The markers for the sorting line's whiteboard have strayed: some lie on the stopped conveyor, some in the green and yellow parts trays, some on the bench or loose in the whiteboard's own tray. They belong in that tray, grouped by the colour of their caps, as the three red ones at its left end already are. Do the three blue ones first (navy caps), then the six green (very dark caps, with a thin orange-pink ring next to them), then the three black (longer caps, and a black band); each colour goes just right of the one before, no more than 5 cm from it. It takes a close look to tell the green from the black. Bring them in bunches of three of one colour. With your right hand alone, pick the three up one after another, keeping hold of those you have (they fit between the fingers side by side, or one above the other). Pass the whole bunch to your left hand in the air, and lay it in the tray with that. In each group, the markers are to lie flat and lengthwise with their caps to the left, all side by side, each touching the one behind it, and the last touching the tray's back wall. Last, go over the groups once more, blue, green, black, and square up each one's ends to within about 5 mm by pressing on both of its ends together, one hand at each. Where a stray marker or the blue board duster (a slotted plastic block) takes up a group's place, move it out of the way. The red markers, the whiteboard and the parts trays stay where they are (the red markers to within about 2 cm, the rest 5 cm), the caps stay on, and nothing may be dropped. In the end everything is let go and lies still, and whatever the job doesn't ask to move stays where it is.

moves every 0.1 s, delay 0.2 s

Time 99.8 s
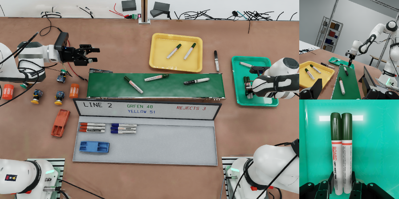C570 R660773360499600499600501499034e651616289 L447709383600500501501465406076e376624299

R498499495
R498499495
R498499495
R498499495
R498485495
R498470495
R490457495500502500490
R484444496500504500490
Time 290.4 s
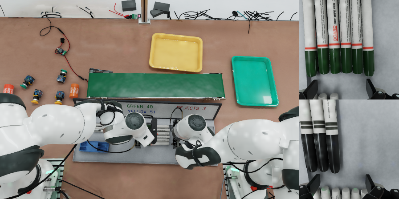C570 R541774295489599501496501400085e599614262 L496774296504600502497502400089e419623269

hold
hold
hold
hold
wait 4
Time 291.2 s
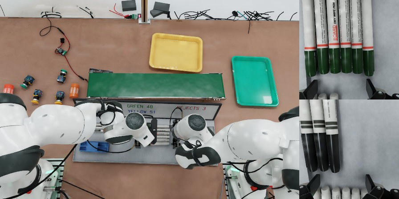C570 R541774296489599501496501400085e599614262 L496774296503600501497502400089e419623269

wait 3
R500499500 L503499500
R499499500501499501500 L505499500500500499500
R498499500 L507499500501500498500
R497500500501499502500 L508500500501500497500
R496500499501499503500 L508501500501500497500
R495500499502499504500 L508502501501500497500
R496501500502500503500 L506502501501500497500
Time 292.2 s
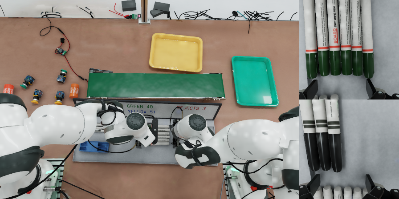C570 R541773296488599502496502400085e599614262 L497773296504600502497502400089e419623269

R497502501501500503500 L505503502
R499502501 L505503502
R499501501 L504503502
R499500502 L504503502
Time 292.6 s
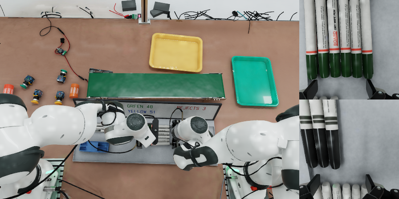C570 R540773296484599504496504400085e598614263 L498773296505600502497503400089e419623269

R499500502 L503503502
R498500501 L502502501
R498500500
R498500500
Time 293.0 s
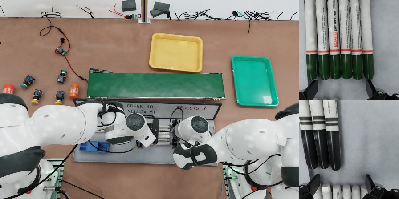C570 R540774296484599504496503400085e598614264 L499774296506600503497503400089e419623269

R498499500 L501498500
R498499500 L501498500
R498499500
R498499500
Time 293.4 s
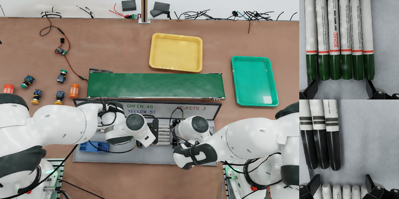C570 R540774296484599504496503400085e598614265 L499774296507600503497503400089e420624269

R498499500
R498499500
R498499500
R498499500
R499499500 L500499499
R500499500500500499500
hold
R501499500 L499499499
R500500499 L499499499
L499499499
R501500498 L498499499
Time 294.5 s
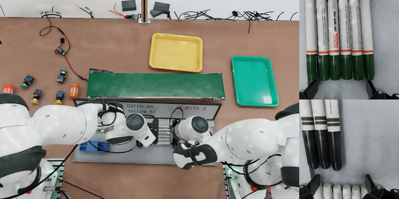C570 R540773296484599504497504400085e598614264 L499774296507600503497503400089e420624269

R501500498498500498500 L498499499499500501500
R503500498498500497500 L496499499
R504500498497501497500 L494499499499500503500
R505499497497501497500 L491499499498500503500
R506499497497500496500 L489499499498500504500
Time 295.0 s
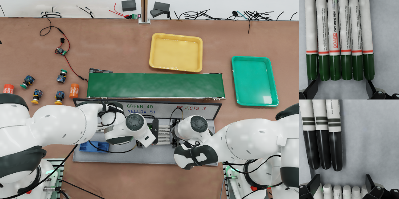C570 R540774297485599504497503400085e598614264 L499774296507600503497503400089e420624269

R506498497497500497500 L488500499498500504500
R506498497497500498500 L488500499498500504500
R505498497 L488500499498500504500
R505498497 L488500499498500504500
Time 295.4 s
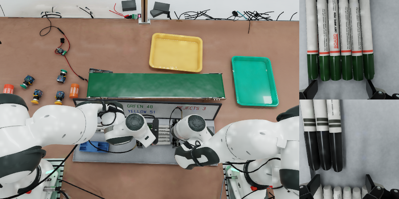C570 R541774297488599503497503400085e598614262 L499774296507600503497503400089e419623269

R505498498 L488501499498500504500
R505498498 L490500499498500504500
R504497499 L493500500
R503497499 L496500500
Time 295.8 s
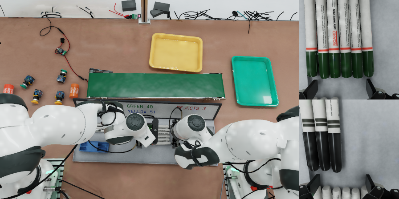C570 R541774296489599502497502400085e598614262 L498774296505600503497503400089e419623269

R502496499
R501496500
R502497500
R503499500
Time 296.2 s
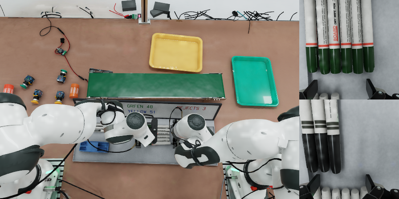C570 R541774296489599501497500400085e598614262 L496774296503600502497502400089e419623269

R503500500
R503501499
R503501499
R503501498
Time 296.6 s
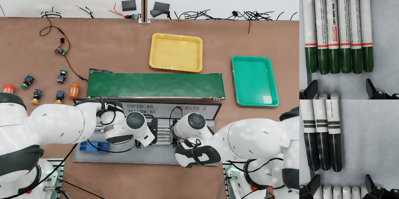C570 R541773296489599501496500400085e599614262 L496774296503600501497501400089e419623269

R502500499
hold
hold
hold
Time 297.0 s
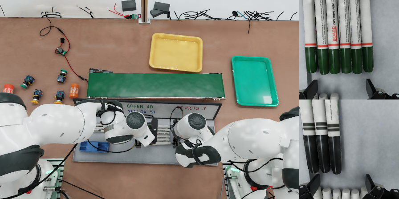C570 R542774296489599500496500400085e599614262 L496774296503600501497501400089e419623269

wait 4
R499501500501500501500 L502501500500500499500
R497501501 L504501500
R496501501502500502500 L505501500501500498500
R495501501502501503500 L507501500
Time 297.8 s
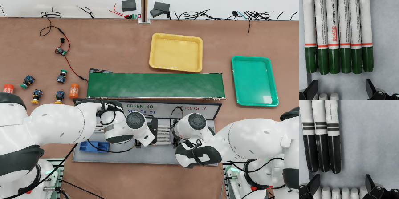C570 R542773296489599501497500400085e599614262 L496774296503600501497501400089e419623269

R495501501502501504500 L507501500501500497500
R495502501502501504500 L508501500501500497500
R496503501502501503500 L507501499
R496504501 L506502499
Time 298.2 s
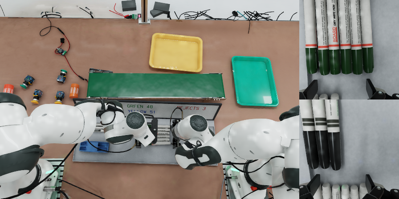C570 R540773296486599502498502400085e600614263 L497773296504600501497501400089e419623269

R497505501 L505502499
R498505500 L505502499
R499505500 L505502499
R499506500 L505502499
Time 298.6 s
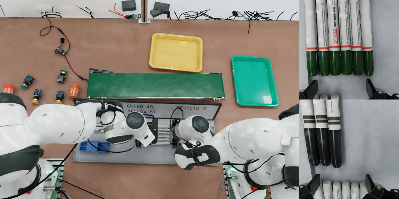C570 R540772296483599504498503400085e600614264 L497773296505600501497502400089e419623269

R499506500 L504502499
R498505500 L502502499
R498505500 L501502499
R498505500
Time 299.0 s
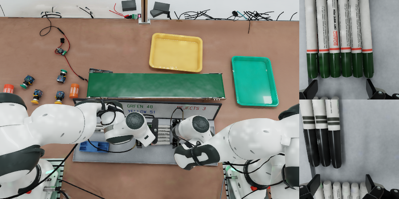C570 R540772296483598504497503400085e600614264 L498773296506600502497502400089e419623269

R497505500
R497505500
R496503500
R496502500
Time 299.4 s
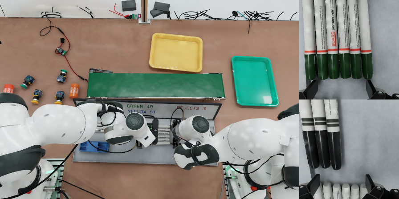C570 R540773296483599504496503400085e599614264 L499774295506600502496502400089e419623269

R496500501
R498500501
R499499501
R499498502
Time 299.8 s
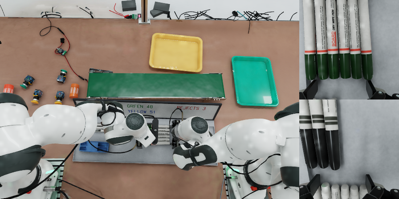C570 R540774296484599504497503400085e598615264 L499774295506600502497502400089e419623269

R499498501
R499498501
R499498501
R499498501
R499499501
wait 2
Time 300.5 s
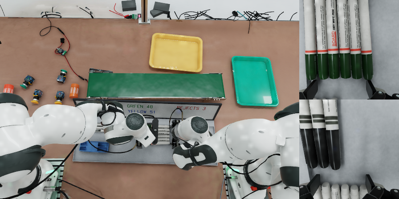C570 R539774296484599504497504400085e598615264 L498774296506600502497502400089e419623269

hold
hold
R500499500 L499499500
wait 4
R501499500 L498499500
R502499500499500499500 L498499500
R504499500499500498500 L497499500500500501500
R506499499498500497500 L495499500
R508499497497500496500 L494499501499500502500
R510500494496501495500 L492499500499500503500
R510500493496501495500 L492499500499501503500
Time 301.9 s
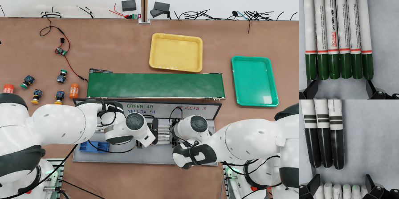C570 R540774297485599504497504400085e598615263 L498774296506600502497502400089e419623269

R510500492497501496500 L494499500
R510499493497501497500 L495498500
R509499493498502498500 L495498500
R509499493498502498500 L495498500
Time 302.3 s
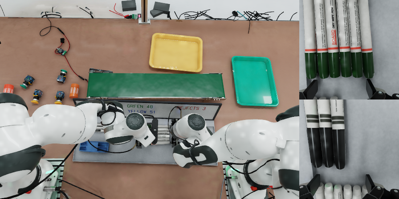C570 R540774298487599503498503400085e597615262 L498774296505600502497502400089e419623269

R509499493498502498500 L497498500
R509499493 L498499501
R508498494
R507498495
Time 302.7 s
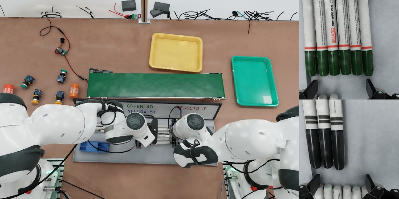C570 R540774297488599502497502400085e597614262 L497774296503600502497502400089e419623269

R505498496
R503498498
R501499499
L501501498
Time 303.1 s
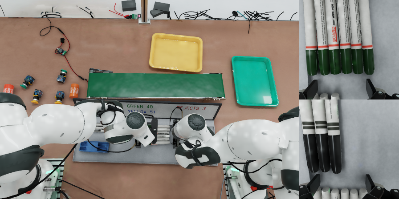C570 R542774296489599501496501400085e599614262 L496774296503600502497502400089e419623269

L501501498
hold
hold
hold
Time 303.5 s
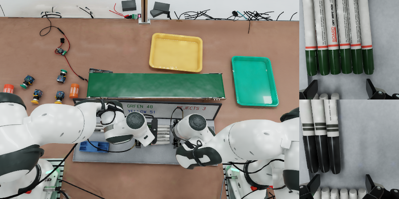C570 R542773296489599501496501400085e599613262 L496773296503600501496502400089e418623269

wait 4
R499497501
R499493501499500499500
R499486501 L500497499
R499480500498500498500 L500493499
R499473499497500498500 L500486500
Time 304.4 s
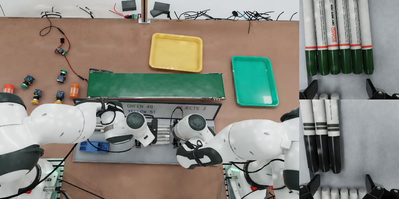C570 R542773296490599502497501400085e600613262 L496773296503600501496501400089e418623269

R499469498497500497500 L500479500
R500467498497501497500 L500472501500499501500
R500467498497501497500 L500467500
R513475499497501497500 L500465500
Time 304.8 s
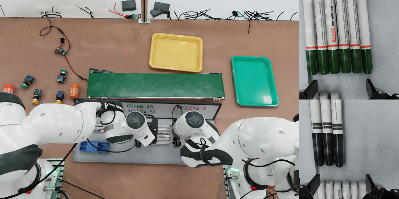C570 R542767296494600500497500400085e606611261 L496772296503600501496501400089e417622269

R527482501497501496500 L501465499
R548489504497501494500 L513474500
R565492504497501492500 L526482500498499498500
R575492504496501492460 L546490502498500497500
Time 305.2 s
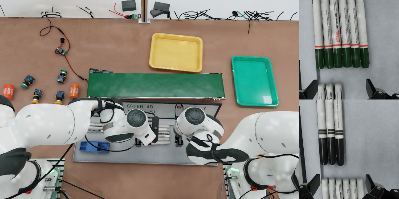C570 R546761296498600499497499400085e616608262 L497763296502600502496502400089e414619267

R578490504496501492460 L562496503498500495500
R577489504496501492460 L574501505497500495460
R576490503497501493460e557497484 L580506505497499495460
R566494503497501494461e544498482 L582508505497499495460
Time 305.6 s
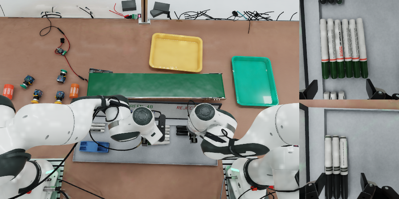C570 R568761299510599496497497400061e627606263 L507758297506600502496502400088e415620267

R557498503498501495469 L584508505497498495460
R536498502498499497481 L575508503498498496462
R519497501 L567507502498498496470
R506496501 L546506500499498498486
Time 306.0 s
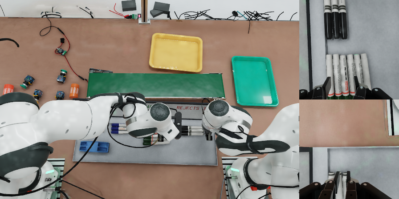C570 R587761300518598493494494400015e639605261 L528758299511599500495501400039e424629272

R502495502 L529505499
R502495502 L516503498
R502495503 L510501498
R501495503 L508500498
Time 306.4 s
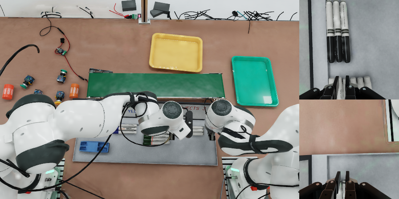C570 R590761299519598493494494400013e640605260 L540760300514599499495499400016e430636274

R501496503 L506500498
R500497502 L504502499
L502502501
L500502502
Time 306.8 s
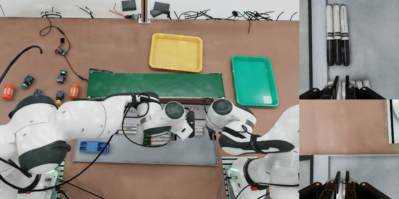C570 R591760300519598493496493400013e641605259 L542759300514599499496499400016e431637274

L500501502
hold
hold
hold
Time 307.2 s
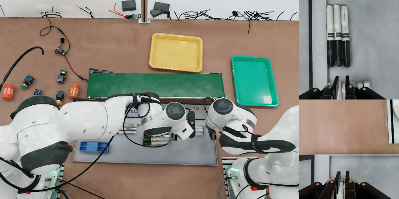C570 R590759300519598493496494400013e642605259 L542760300513599499497500400016e432638274

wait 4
R500509498 L499507498
R500517498 L498514498
R500523498 L498521497
R499529499 L499525498
R500530501 L501524499
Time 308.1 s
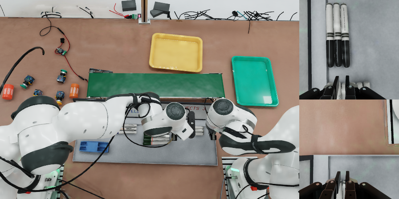C570 R591760300518598493497493400013e641605259 L542761299513599499497499400016e433639274

R500529502 L502521501501500497500
R499524503 L503515502501500497500
R498520503 L503511502
R497515504 L502506502
